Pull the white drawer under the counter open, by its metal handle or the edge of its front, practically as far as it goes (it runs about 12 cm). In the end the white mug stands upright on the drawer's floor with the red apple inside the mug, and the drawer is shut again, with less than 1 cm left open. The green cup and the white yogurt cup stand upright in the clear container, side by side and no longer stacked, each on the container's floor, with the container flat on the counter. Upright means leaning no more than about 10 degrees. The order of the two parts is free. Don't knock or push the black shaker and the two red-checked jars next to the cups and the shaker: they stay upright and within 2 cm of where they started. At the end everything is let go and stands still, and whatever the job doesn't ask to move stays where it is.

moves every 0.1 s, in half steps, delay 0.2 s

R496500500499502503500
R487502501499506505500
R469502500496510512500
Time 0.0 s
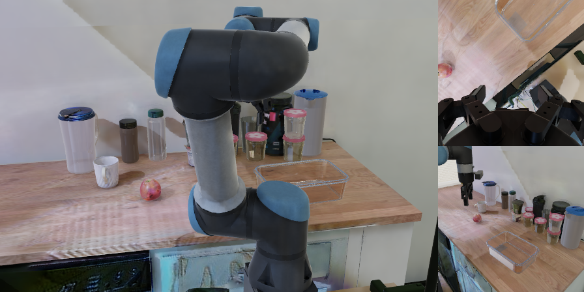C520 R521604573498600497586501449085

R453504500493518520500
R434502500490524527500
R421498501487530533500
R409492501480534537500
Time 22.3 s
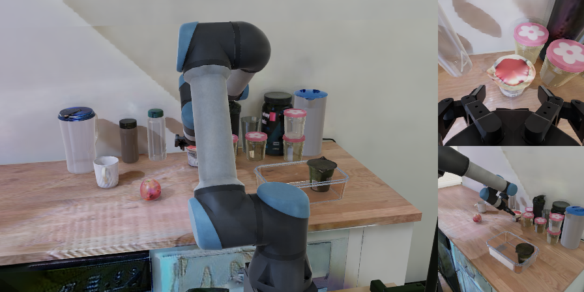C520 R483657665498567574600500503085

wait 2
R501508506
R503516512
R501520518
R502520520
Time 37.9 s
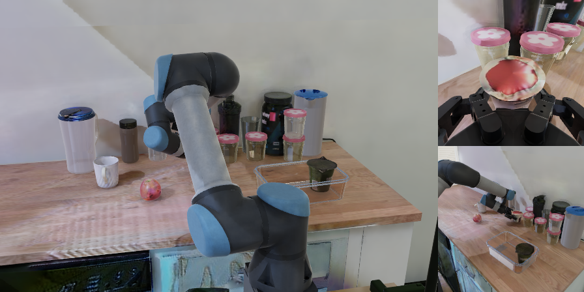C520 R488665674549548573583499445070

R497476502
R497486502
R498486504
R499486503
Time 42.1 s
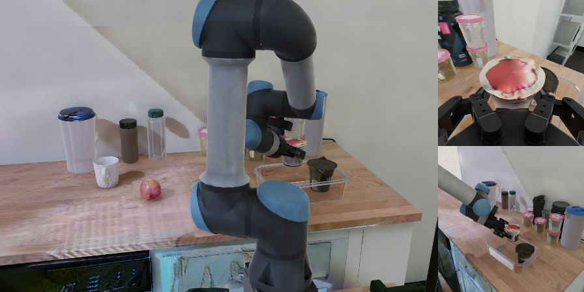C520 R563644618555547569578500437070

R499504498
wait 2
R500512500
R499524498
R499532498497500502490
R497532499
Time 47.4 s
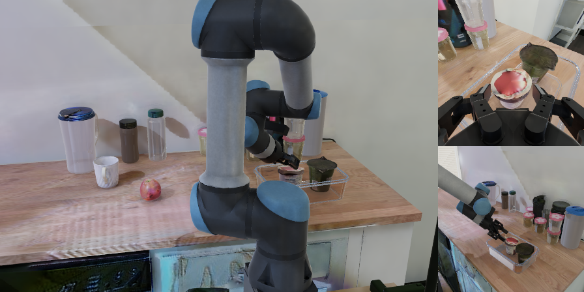C520 R557649611550560562578500437061

R499464503503500501485
R499464503
R501464502
R501466502
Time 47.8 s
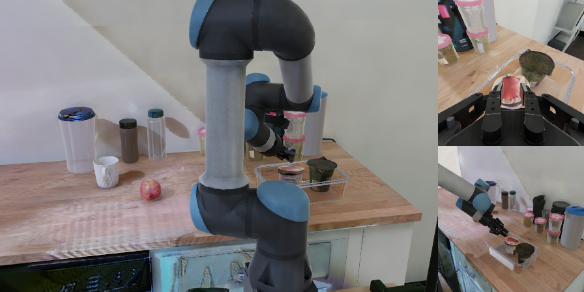C520 R557643611550560563578500437028

R501466502
R499466503
R499464503
R499474503
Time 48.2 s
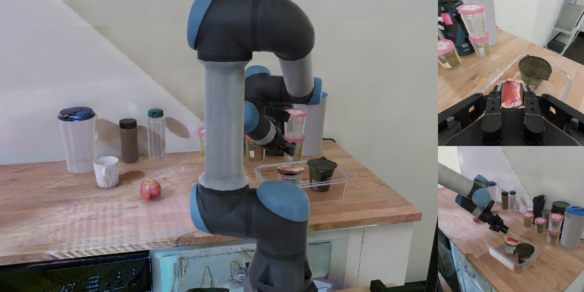C520 R557638611550560563578500437028

R501486502
R500496500
R500496500
R500496500
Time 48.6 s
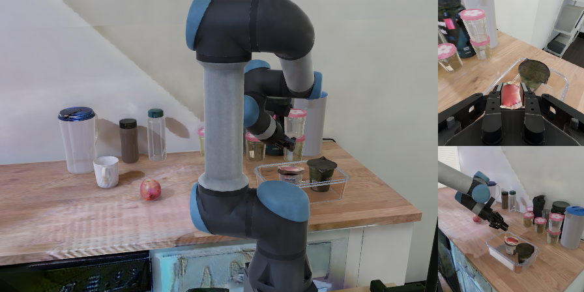C520 R557635611550559563578500437028

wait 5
R488508491493496497500
R456534461480486491500
R413566417460472480500
R382594366443454467500
R373602324428440454500
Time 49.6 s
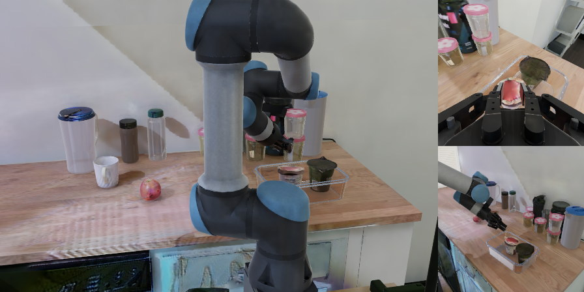C520 R551639606549563560582490444028

R389598289420428445500
R420580273420422436500
R457558274422418432500
R490534296431422432500
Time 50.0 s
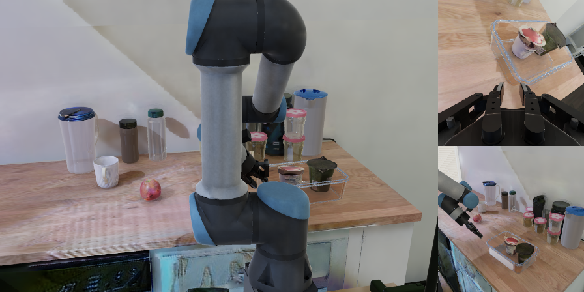C520 R531656571548573548585448494028

R515514330441430437500
R525502375456444447500
R524496423472462465500
R513498467486482485500
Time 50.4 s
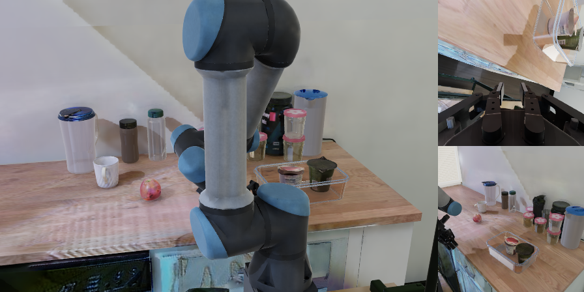C520 R531660539556570544549429550028

R505500490495496496500
hold
hold
hold
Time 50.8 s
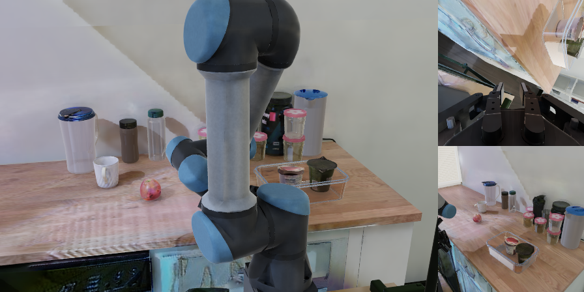C520 R532660535558569544541429557028

hold
R498504501
R496514505497494499500
R493530509496490498500
R489546513493484497500
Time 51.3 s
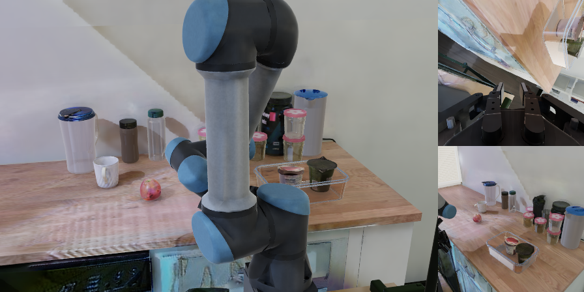C520 R532660535558569545540429558028

R487562517493482497500
R485572518491478496500
R486580520490476495500
R485582518489472493500
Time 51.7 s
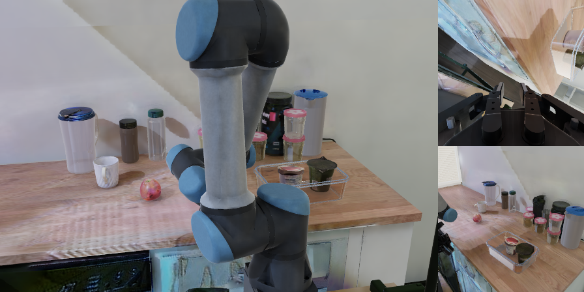C520 R530670538553569548532431564028

R485582518490470492500
R486582515492470491500
R489578513491470489500
R490572511493470488500
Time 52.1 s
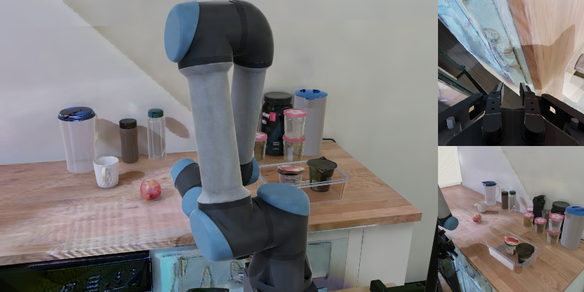C520 R527685542548570553516433573028

R491564508493472488500
R491556505496474489500
R495546503495478491500
R497536502498480492500
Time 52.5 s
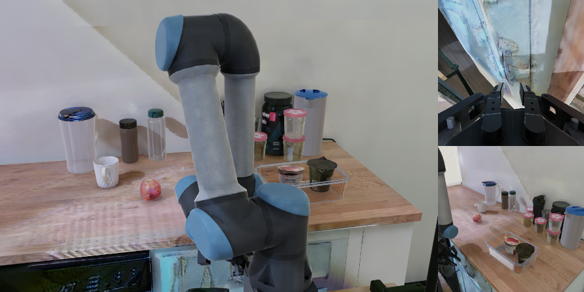C520 R525696544543569559499435576028

R498526501497486495500
R499518498497490495500
R501508497
R501504497
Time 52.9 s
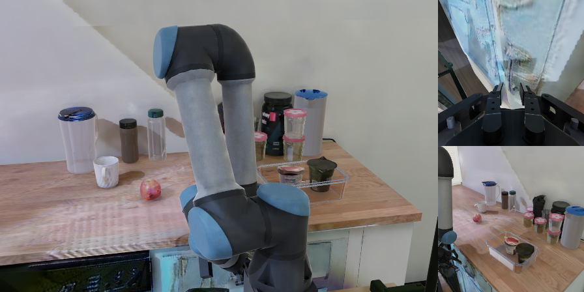C520 R524701545539568562488437576028

hold
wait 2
R506508506
R507516512
R513522518
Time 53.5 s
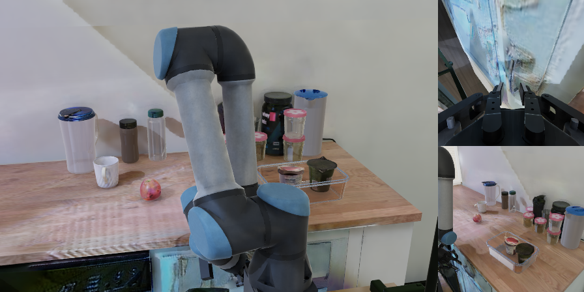C520 R524702545539568562487437577028

R511524519
R514524520
R509520515
R510516513
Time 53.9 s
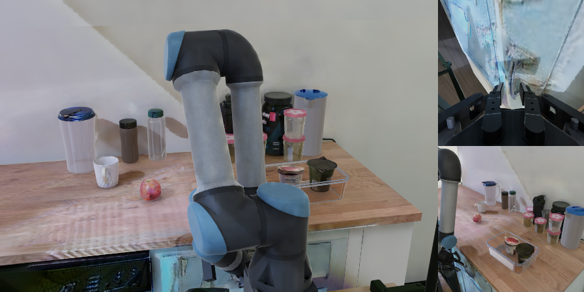C520 R526706549539568562487437577028

R509514511
R510514513
R509514511
R510512508
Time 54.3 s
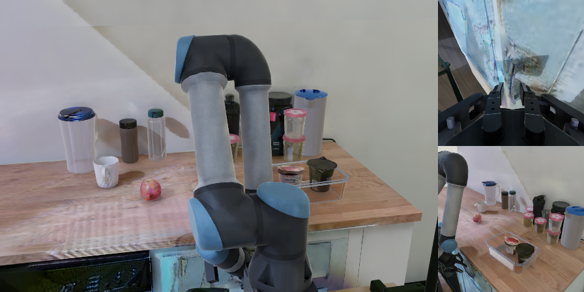C520 R528709551539568562487437577028

R509514504497500499500
R510512501
R510514501496500500500
R507508500
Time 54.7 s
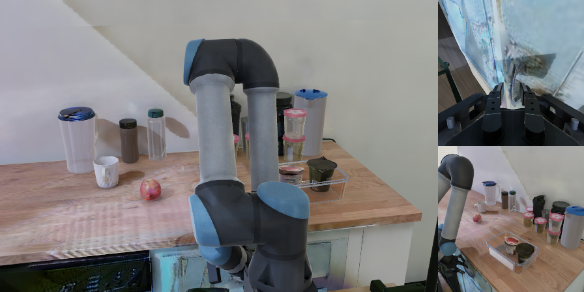C520 R530711553539568562487438577028

R503504501
R500498493496500498500
R500498488492500498500
R501496486489500497500
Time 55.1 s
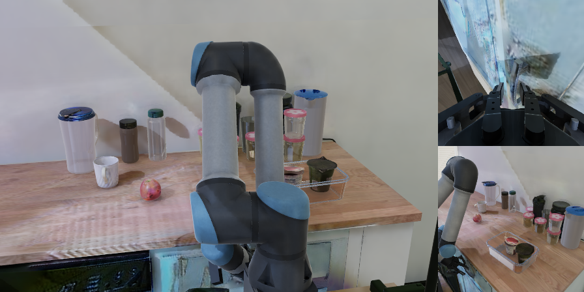C520 R531712553539569560487439578028

R501496486487502498500
R500496481487502498500
R499496479487502498500
R499496479491502496500
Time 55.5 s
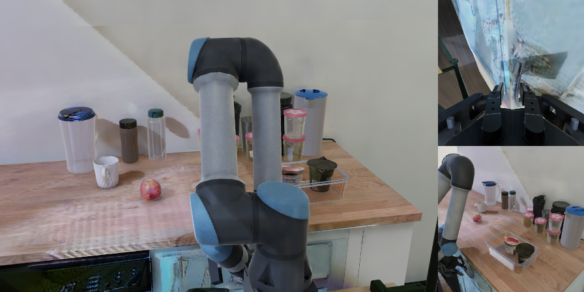C520 R531712549541573554487446583028

R499496479492502495500
R500498477494504494500
R499498475494504494500
R499500475496506493500
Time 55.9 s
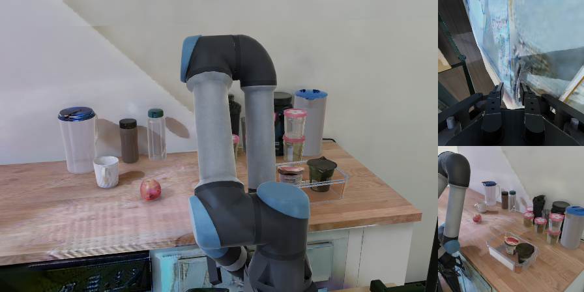C520 R531711545543575549487451586028

R499500475497504495500
R501500478
R501500483
R501500490
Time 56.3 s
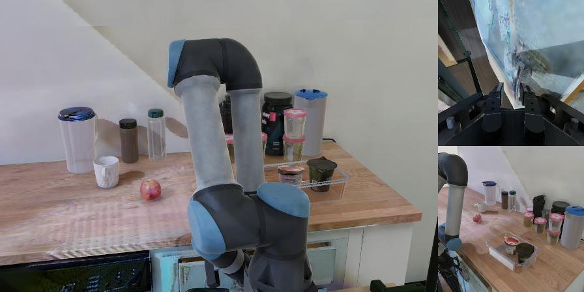C520 R531711541547575547488453587028

R500500496
R496494498
R492488498
R487482498
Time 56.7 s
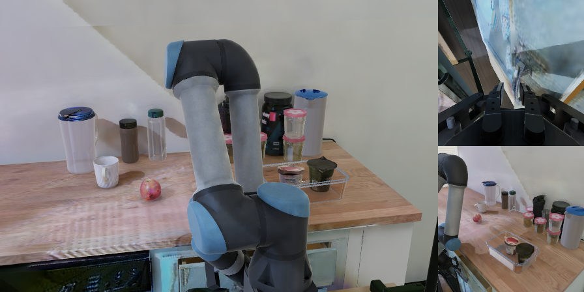C520 R531711540547575546488453588028

R486480499
R483478499504498500500
R481476500506496499500
R479476501507496500500
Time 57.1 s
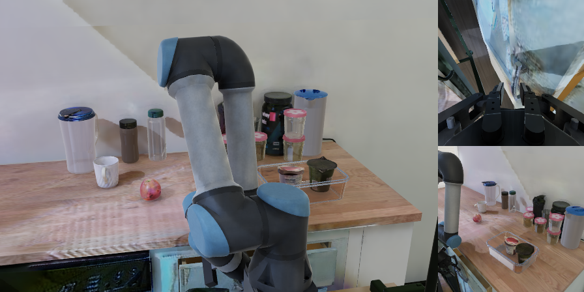C520 R529708539547575546487454588028

R479476501505496501500
R479478501505496501500
R479476501505496501500
R479476501507494500505
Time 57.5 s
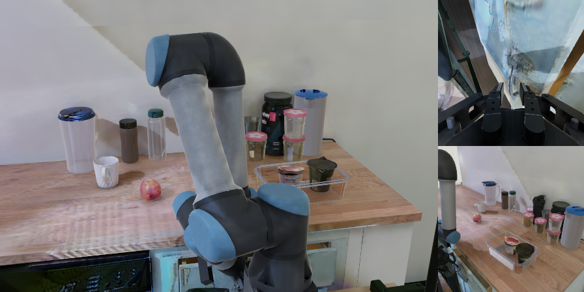C520 R526704538546573550485451586028

R479476501508494502505
R479476501510492501514
R479476501511492503510
R480476505513488502516
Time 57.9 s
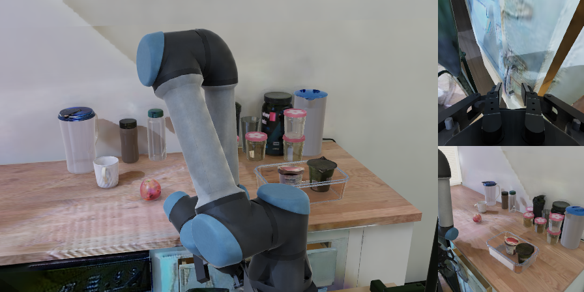C520 R522700537544572554482448583033

R480480510514488501507
R486486511512490500507
R491492508507494500500
R497496507
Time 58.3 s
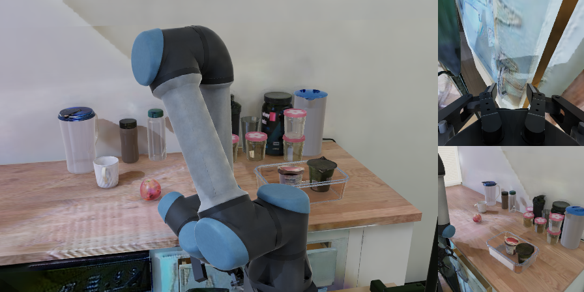C520 R519696538539567563477442578049

R497498507503498501500
R497498507504498502500
R497498507505496501500
R499496505
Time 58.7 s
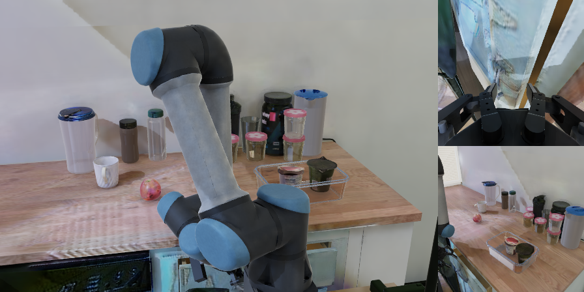C520 R518696540538566564476440576049

R497496507
R496496505503498501500
R496498505
R498498504
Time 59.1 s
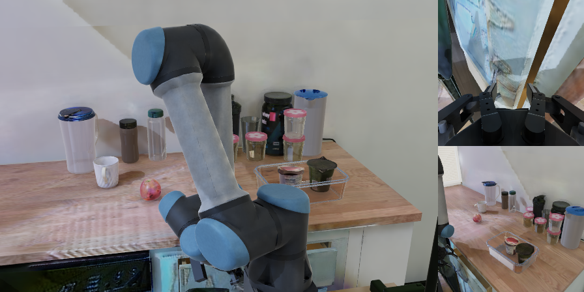C520 R518696540537565566475439575049

hold
hold
hold
hold
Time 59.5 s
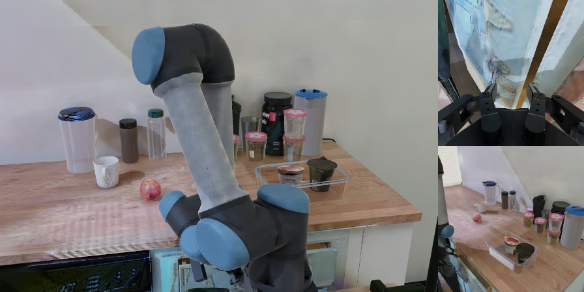C520 R518696541536565567474438574049

R497502511505494501500
R496506521508490502500
R499510526508490502500
R500512523505494501500
R501514518
R502516515
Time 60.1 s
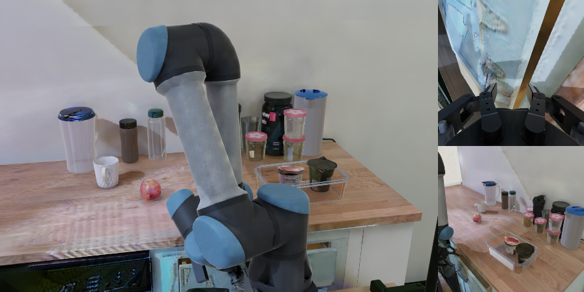C520 R517697545532562572471434570049

R504516511
R505516509
R504516507
R503516505
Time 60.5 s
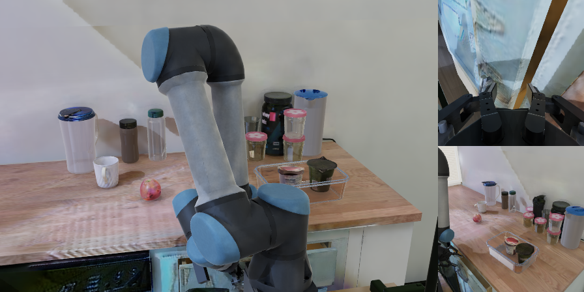C520 R518699548531561572471434569049

R503510498496502500500
R502506492493504500500
R503500489491506501500
R500498488491508501500
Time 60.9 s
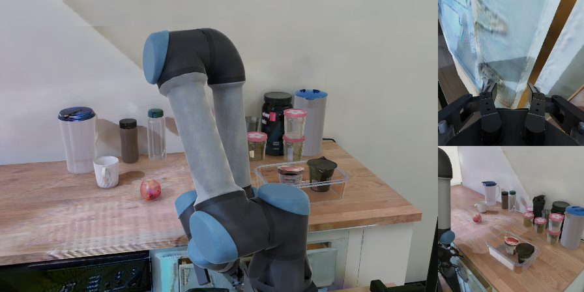C520 R518701548532563571472435571049

R501496486489510502500
R500496484489510502500
R501496478485514502500
R501496474480518502500
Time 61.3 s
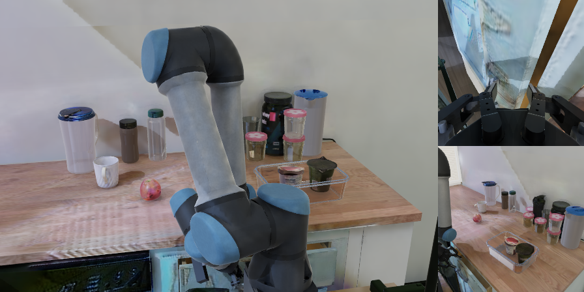C520 R518701545535568565476440576049

R500498469476522503500
R500498469476520503500
R500498469477520504500
R500498469477520504500
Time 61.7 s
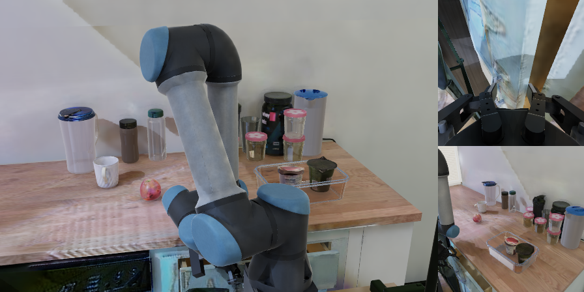C520 R519700540541576550487450586049

R500498469477520504500
R500498469476520503500
R499498468474520504500
R498498469474522504500
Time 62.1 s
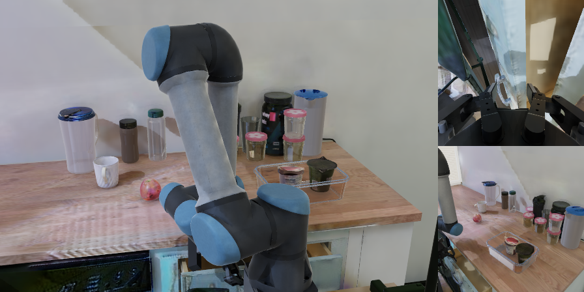C520 R519699534545583534498463593049

R500500472480518502500
R500502477488512503500
R500502481494506501500
R501502483
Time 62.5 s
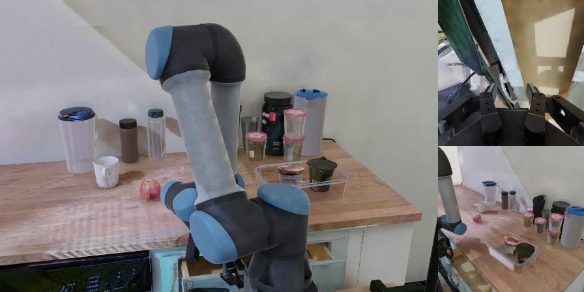C520 R519699529546587519509474596049

R501502490
R501502495
R497492502
R492480507
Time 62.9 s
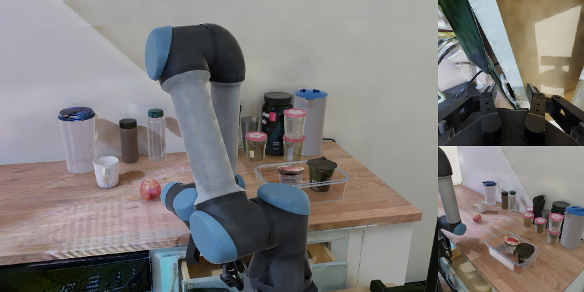C520 R519699527546587517510476596049

R490472511
R489470513
R489472513
R490472511498490497522
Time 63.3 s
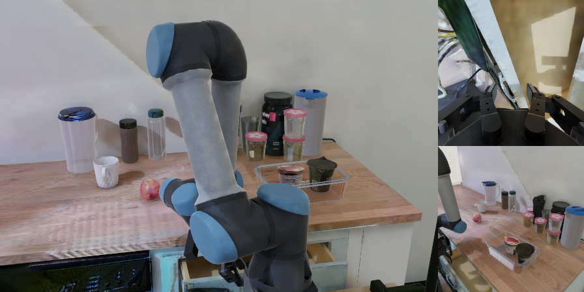C520 R518695529546587516510476597049

R492474507496482493522
R494474506494470490535
R497474507493466488523
R496476505492462486513
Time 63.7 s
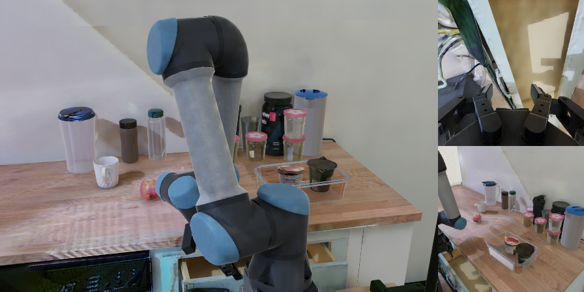C520 R517690530548586519501478598072

R498476504492462486500
R498476504492460486500
R498476504492460486500
R499476503491460485500
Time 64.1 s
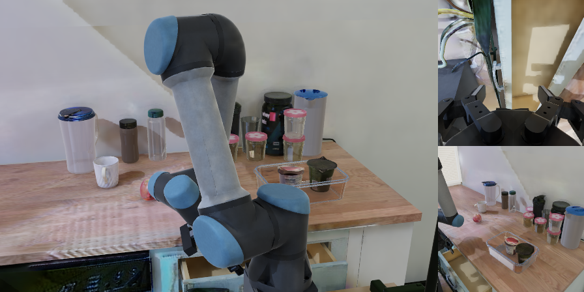C520 R517686531549583526476484596085

R498476501491462485500
R499476503491460485500
R498476501492460486500
R499478503492460486500
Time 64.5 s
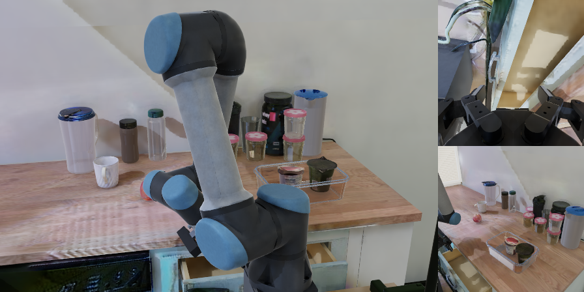C520 R516682531549580533453493588085

R498478501492460486500
R498486501494474490500
R500492500500488496500
hold
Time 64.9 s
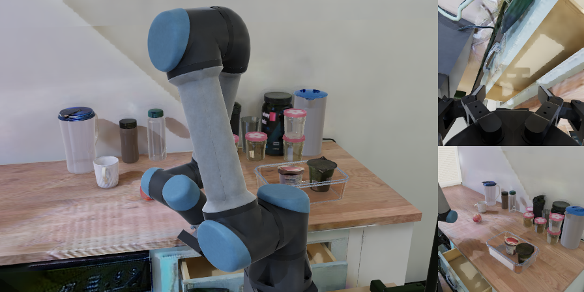C520 R516678531547578541433502574085

hold
hold
hold
R500496507502498499500
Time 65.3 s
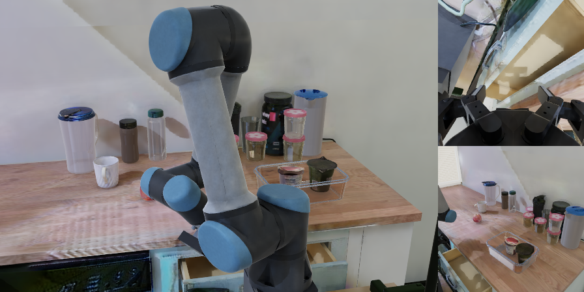C520 R516678531547578542433501574085

R499488526509494495500
R499474552518488491500
R499456580530484484500
R501434595539482479500
R505412605546484472500
R510392599549490466500
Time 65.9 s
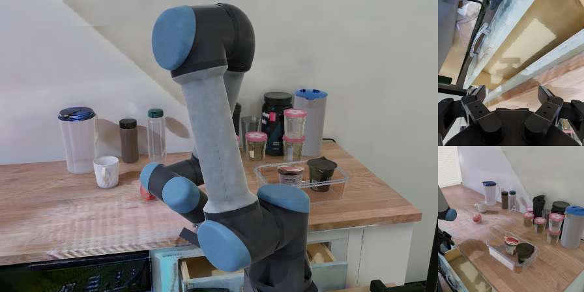C520 R516671543549566557426496567085

R518376587552498462500
R527366568550508458500
R536360544548518459500
R541366517543530463500
